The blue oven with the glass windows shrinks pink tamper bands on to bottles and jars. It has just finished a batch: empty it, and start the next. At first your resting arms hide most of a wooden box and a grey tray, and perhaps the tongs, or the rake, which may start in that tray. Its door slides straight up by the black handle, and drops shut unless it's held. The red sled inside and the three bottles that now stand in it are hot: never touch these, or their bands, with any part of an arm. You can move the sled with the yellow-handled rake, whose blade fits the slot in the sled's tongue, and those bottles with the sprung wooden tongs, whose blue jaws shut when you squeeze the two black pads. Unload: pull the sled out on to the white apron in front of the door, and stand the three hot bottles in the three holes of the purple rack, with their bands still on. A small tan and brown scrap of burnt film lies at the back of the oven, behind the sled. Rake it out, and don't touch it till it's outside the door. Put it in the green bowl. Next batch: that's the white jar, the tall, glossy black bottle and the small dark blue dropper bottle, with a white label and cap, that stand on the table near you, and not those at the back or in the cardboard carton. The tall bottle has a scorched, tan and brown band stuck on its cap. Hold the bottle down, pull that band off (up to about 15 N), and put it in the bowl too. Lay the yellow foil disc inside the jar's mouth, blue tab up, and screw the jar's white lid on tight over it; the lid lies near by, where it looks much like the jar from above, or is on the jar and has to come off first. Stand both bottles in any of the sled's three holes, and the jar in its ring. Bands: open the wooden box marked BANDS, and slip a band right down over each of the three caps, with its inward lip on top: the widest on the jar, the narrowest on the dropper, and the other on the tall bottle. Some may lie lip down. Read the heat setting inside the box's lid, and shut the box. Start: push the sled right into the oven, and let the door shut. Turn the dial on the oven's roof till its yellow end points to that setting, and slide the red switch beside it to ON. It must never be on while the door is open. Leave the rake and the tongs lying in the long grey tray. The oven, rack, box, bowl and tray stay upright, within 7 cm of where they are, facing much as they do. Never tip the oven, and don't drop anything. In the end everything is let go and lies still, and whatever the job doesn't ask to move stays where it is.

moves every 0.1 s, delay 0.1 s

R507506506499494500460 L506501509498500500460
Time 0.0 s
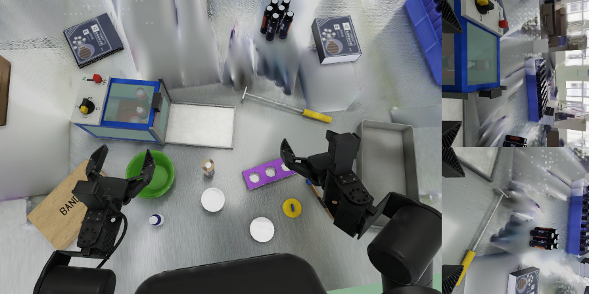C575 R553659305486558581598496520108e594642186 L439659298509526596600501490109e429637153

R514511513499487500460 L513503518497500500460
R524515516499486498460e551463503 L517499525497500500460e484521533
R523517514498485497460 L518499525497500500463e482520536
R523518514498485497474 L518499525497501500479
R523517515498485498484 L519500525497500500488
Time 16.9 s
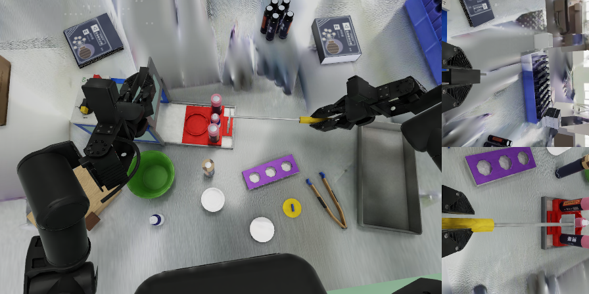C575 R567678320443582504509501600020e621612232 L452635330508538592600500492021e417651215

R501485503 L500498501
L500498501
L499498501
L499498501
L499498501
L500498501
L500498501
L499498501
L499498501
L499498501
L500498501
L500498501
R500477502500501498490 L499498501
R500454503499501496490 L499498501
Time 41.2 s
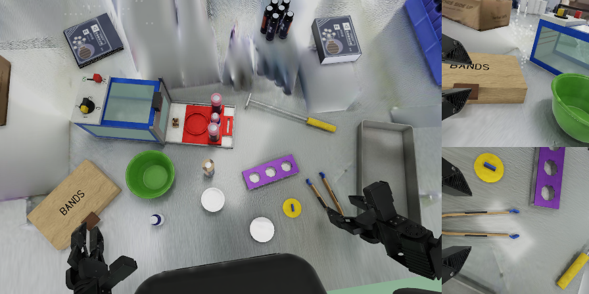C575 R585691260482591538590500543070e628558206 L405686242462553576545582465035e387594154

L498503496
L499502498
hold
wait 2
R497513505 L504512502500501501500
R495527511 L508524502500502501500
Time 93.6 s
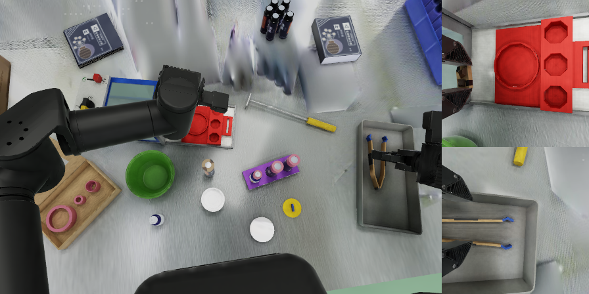C575 R623692298500593536600502495056e631573214 L462686320480598502494501400033e419600270

R485494506501493502500 L501489480500499496490
R479492508502490503500 L499487472500498495490
R480492508502491503500 L499489474499499495490
R478491508502490503500 L498494474499499494490
R473489509502487503500 L495498469500498493490
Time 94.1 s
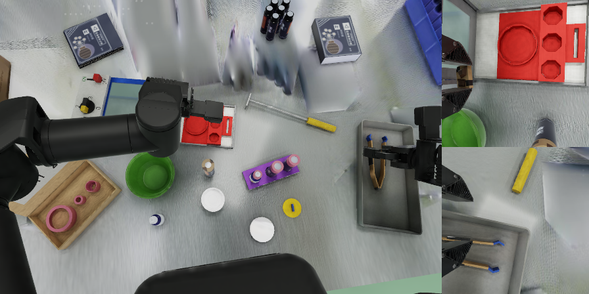C575 R614688301491592538599506510056e631573214 L462681309488599501496501400033e408600265

R468487512503485504500 L494500465500497492490
R468487512503485504500 L495500465499498492490
R468488512503485504500 L492501466499498492490
R468488512503485504500 L490502467499497492490
R468487512502485504500 L485503469499497492490
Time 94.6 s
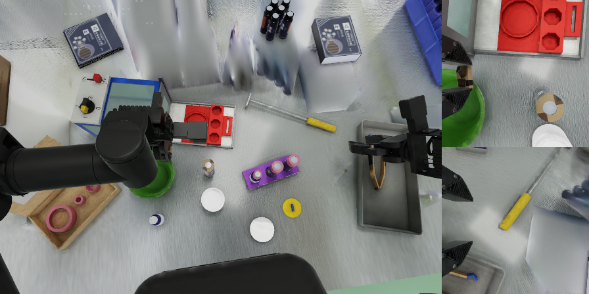C575 R600683305476590537594511534056e631574216 L458681294500600501501501400033e396604255

R468487511502485504500 L482504472499497492490
R467487512503486504500 L481507476499497493490
R467488511503486504500 L483510479500498493490
R467489510503485504500 L489517485500499495490
R467490509503485504500 L493523490
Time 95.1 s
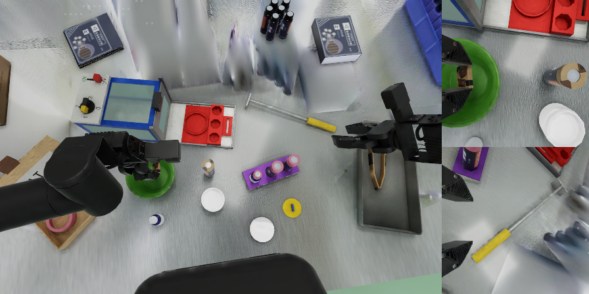C575 R583676310459586531579516560056e631579220 L449685282513599502505501400033e383609236

R466492507503485504500 L498528495
R466493506503485504500 L498530497
R465495504503485504500 L500528498
R465495504503485504500 L502526497
R464497502502486504500 L502522498
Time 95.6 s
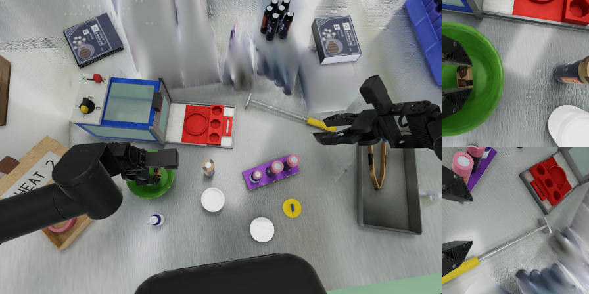C575 R568674312448582523561517577056e630584225 L448696282514599502506501400033e382612232

R464498501502486505500 L501520497e503503502
R464499500503485505500 L501512498e501500503
R464500500503485504500 L501504499
R463500499502485504500 L502500501
R463500499502485505500e489526516
